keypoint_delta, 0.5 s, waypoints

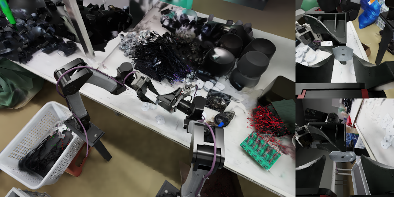R 62 736 447, -80 1 59, 14 97 18, 87. L 42 731 451, 81 0 -59, -57 24 -79, 44. Camera 908, 0 85 53, 100 0 0

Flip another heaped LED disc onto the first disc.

R501499501504530504494468494 L500500500506497508494503491
